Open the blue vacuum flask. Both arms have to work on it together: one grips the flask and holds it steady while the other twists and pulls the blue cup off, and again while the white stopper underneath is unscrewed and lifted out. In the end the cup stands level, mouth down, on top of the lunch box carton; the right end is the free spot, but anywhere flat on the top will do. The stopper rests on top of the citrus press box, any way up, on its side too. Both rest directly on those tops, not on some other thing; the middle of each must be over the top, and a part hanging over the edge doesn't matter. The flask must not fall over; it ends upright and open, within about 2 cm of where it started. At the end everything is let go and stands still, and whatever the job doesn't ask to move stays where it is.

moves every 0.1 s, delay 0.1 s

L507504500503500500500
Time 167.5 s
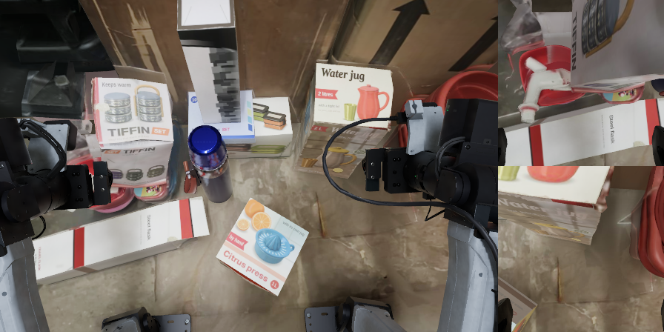C569 R558643303494587549600503506098 L421643297499590544600498506098

L515509500506500500500
L527514499512500501500
L532512500518499501500
L531508503521498501500
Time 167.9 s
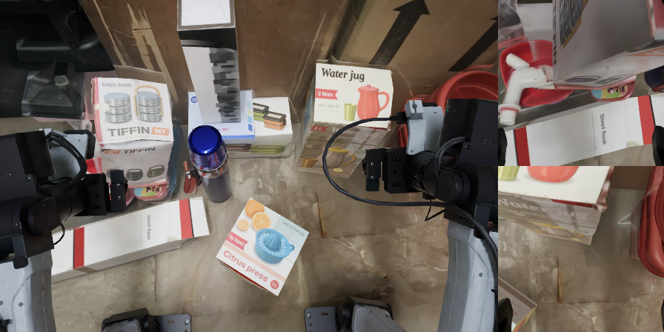C569 R558643303494587549600503506098 L430651294502588547600497501098

R494500500500499500500 L529506507523496501500
R489499500500497500500 L529506511523494501500
R486499499501497500500 L528507511522494500500
R475498499501494500500 L527504512524492500500
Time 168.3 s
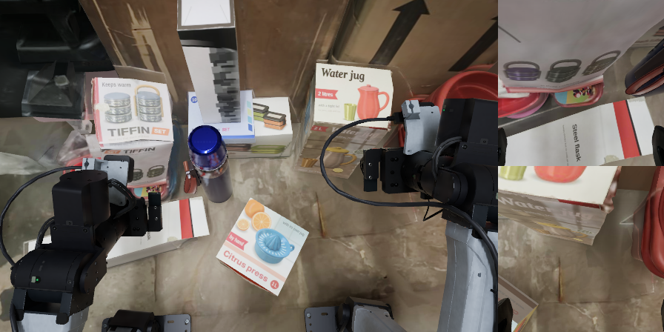C569 R556643303493587549600503509098 L443658293504579561600498496098

R465497498502492500500 L526503512526491499500
R463496497502492500500 L523500512525491499500
R463495497503493501500 L519496512525490498500
R463495497503494501500 L519493512525490498500
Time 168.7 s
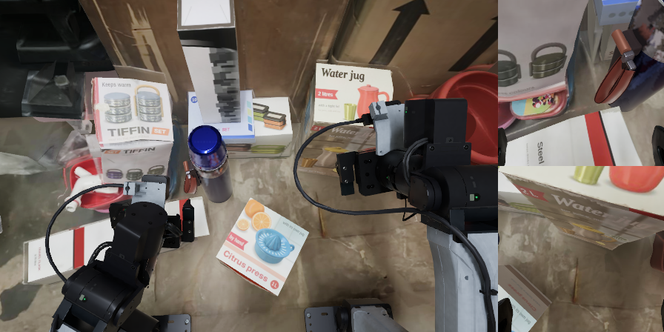C569 R543642303487587548598503521098 L454665293504567574600501494098

R460494498503494501500 L520493511525490497500
R459494498504494501500 L521493509525491497500
R460493500505495501500 L519491509525490496500
R460492503506496502500 L519490509525491496500
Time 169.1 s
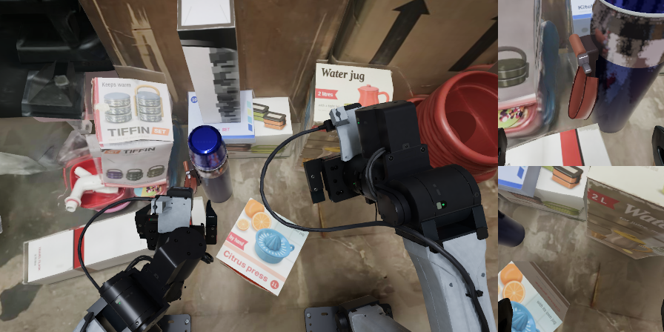C569 R529642301480585548594504533098 L464669293504552585600502494098

R459492504507498502500 L518488510525490496500
R458491505508499503500 L517491510523489496500
R457489505509499503500 L517491509522489496500
R458489506510501504500 L514490510521488496500
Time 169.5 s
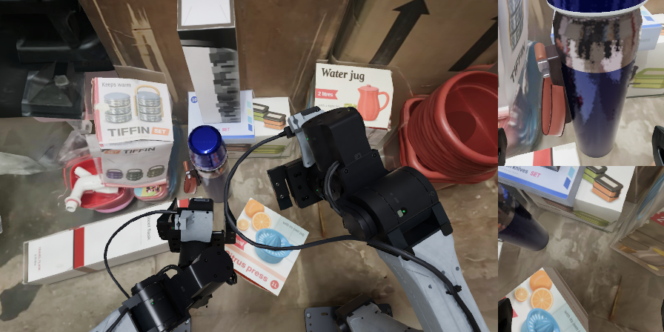C569 R514641300475583550591503541098 L472671295501536593600504498098

R458488506511502505500 L512490511520487496500
R458486507512503506500 L510489511519486496500
R458487507512503507493 L507489511518484496493
R460488508512504506493 L504491511516483496493
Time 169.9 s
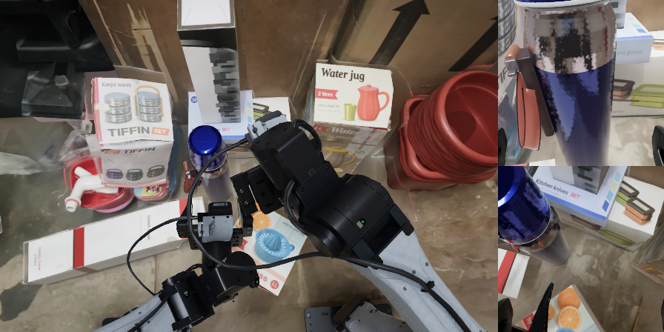C569 R500640300470578555589502545096 L478674298492522597600505507095

R464489508511505506500 L501491509513484497500
R471490508510505505500 L500491507511486497500
R483490508508505504500 L499487504509490496500
R486490508507505504500 L500487504508491496500
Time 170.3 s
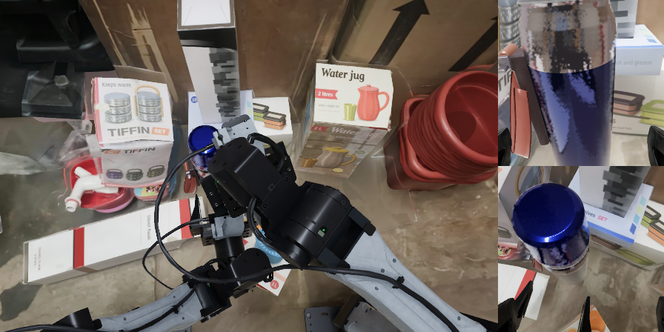C569 R489639301468572561589502545092 L478676301480514597598505519092

R487491506506504504500 L501488504507492497500
R485492505506503503500 L502491505506492498500
R486492504505502503500 L503492504505493499500
R488491505505503503500 L502491504504494498500
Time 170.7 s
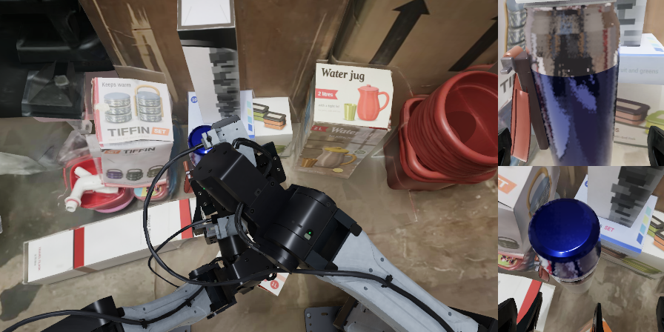C569 R485639301467570563590502545092 L479675302475509596597503525092

R489491505505503503500 L502491504504494498500
R489489504505502504500 L502493504504495499500
R489489504505502504500 L503495504503495500500
R492489504505502504500 L502495503503496499500
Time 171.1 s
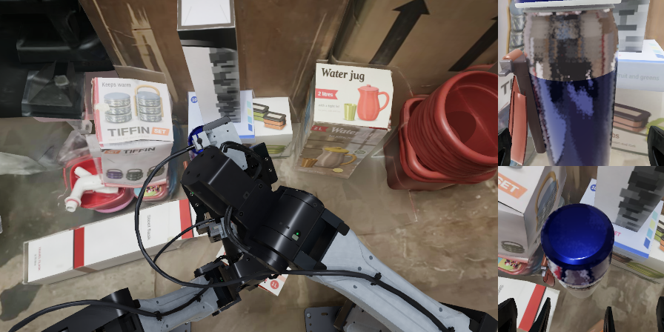C569 R482639302467569565589502545092 L480675302472507596596503528092

R494490504504502503500 L501493502502496499500
R496491504504502502500 L501492501502497498500
R497492504503503502500 L501494501
R497492503503502502500 L501495501
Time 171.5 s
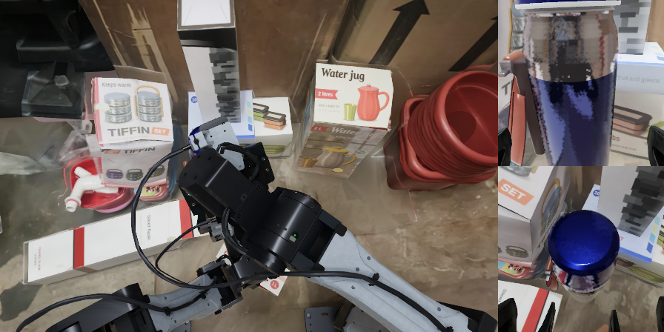C569 R481639302466567566590502544092 L480675303470506595595501530092

R498492503503502502500 L501495501
R498492503503502502500 L501496501
R499494502 L501498501
R500497501
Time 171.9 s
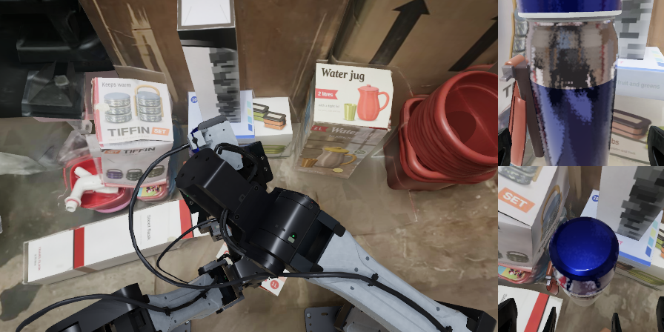C569 R481637303466565568590502543092 L480673303469505595595500531092

R500500501
hold
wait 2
R499504503 L498500504500498500500
R497507506 L496500507500496500500
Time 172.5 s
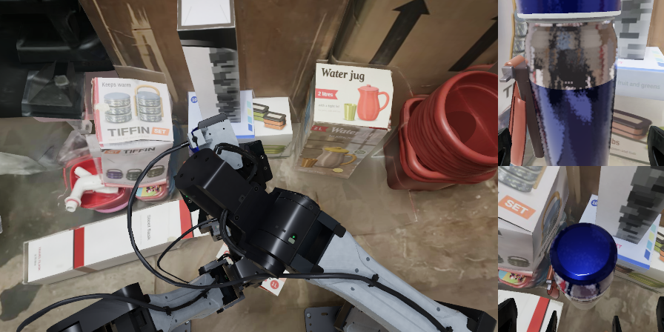C569 R481636303466564569590502542092 L480673303469505595595500531092

R493514515499500499495 L491499516500491500494
R490521522499499499495 L487500522500487501494
R487527527498499499494 L484500526500485501495
R485529527498497498500 L483502526499485502500
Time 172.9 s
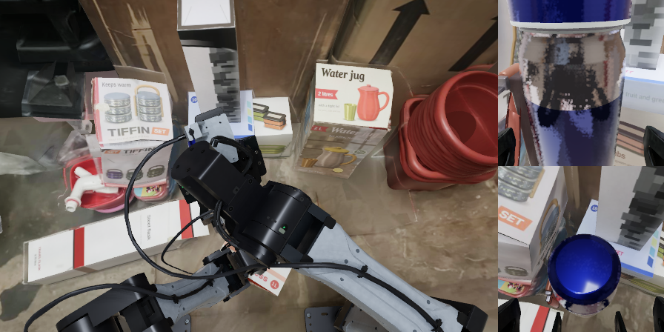C569 R479640309468564570592502540086 L478673309458505591591500542086

R485524521499496499500 L486501520499488501500
R487519516499496500500 L489501514499491501500
R492513509500496500500 L493502506499494501500
R494509505499496500500 L494505502499496502500
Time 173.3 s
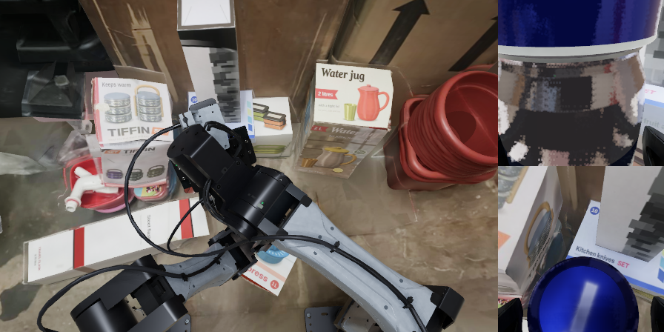C569 R475645315467564569591503540085 L475672315449505586586499551085

R497508501499497499500 L495505501
R498508500498497498500 L496504500
R499508500498497498500 L496502500
R499508500498497498500 L496501500
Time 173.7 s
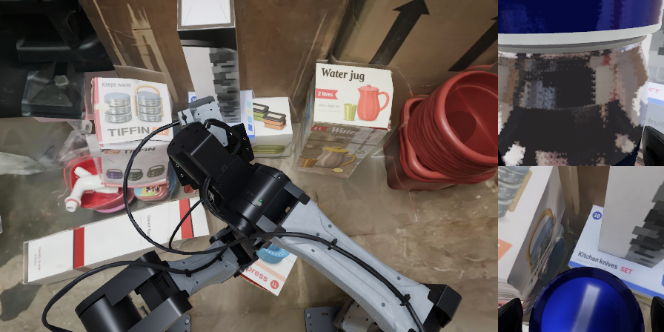C569 R475645316466564569591503541085 L475673315447504585585500553085

R500507499499498498500 L496502500
R500506499499498499494 L497502500
R500505499499499499494 L498503499
L499503499
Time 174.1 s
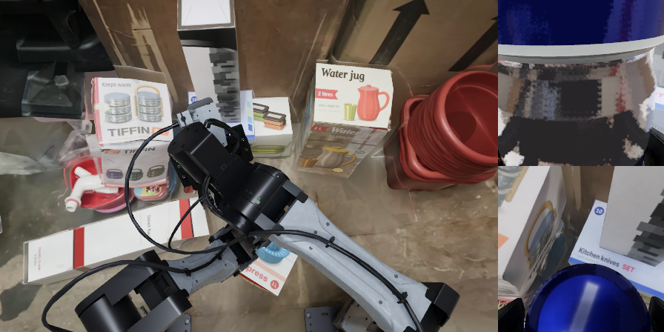C569 R474647315466565568590502543079 L474672315447504584584500554085

L499503499
L500502499
hold
R500498500500500500475 L500501500500501500475
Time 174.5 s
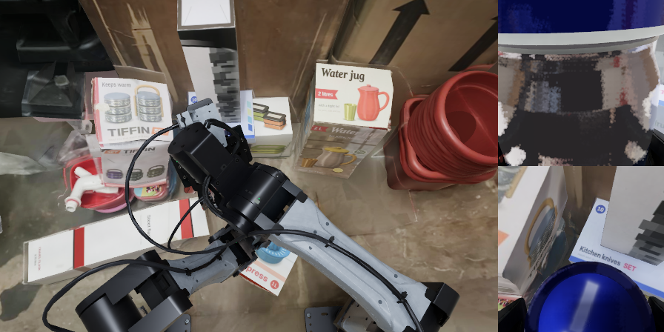C569 R474647315466566567590502543079 L474673315447504584584501554085

R500498500500500500475 L500501500500501500475
R500499500500500500486 L500500500500501500487
R500498500500500501487 L501500500500500500488
R500499500500500500487 L501500500500500500488
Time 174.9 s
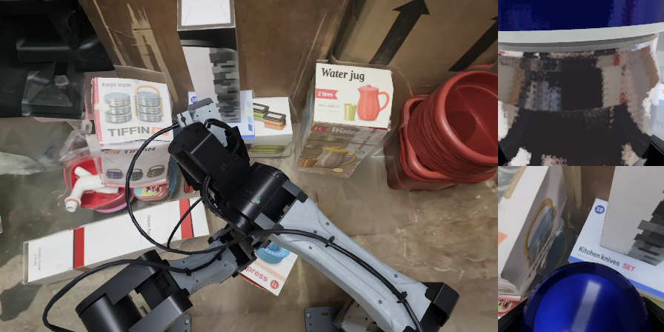C569 R475647316466565568590502543068 L474673315447504585585501553073

L501500500500500500488
R500499500500497500490
R500498499500494501490
R499499499500487501490
R499499499500481501490
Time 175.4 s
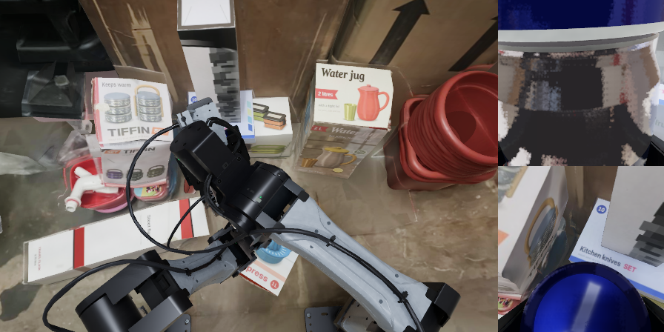C569 R475647315463566565588502547068 L474673315447504585585501553073

R498498498501476501490
R497498497502474500490
R497498497502473500490
R498498497503472500490
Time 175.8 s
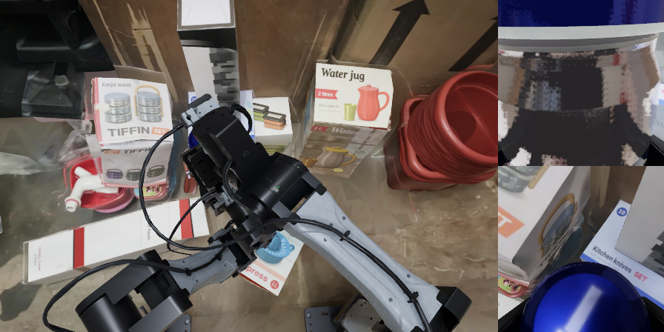C569 R475647315449567554575504566068 L474673315447504585585501553073

R498498496503472500490
R498498496503472500490
R498498496503472500490
R498497496502472500490
